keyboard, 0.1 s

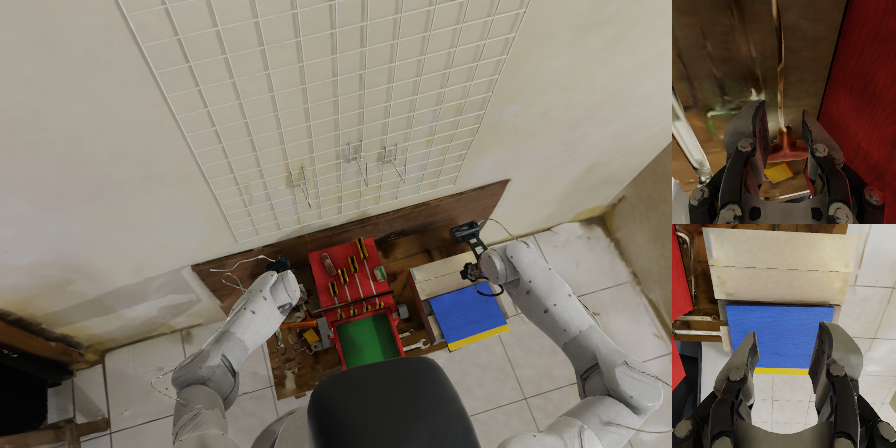R 348 1256 425, -9 96 25, 94 0 34, 46. L -110 1449 399, 19 97 17, 91 -23 34, 27. Camera 1481, -1 91 41, 100 1 0

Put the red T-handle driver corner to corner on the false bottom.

L> d3 f9 w1 x5
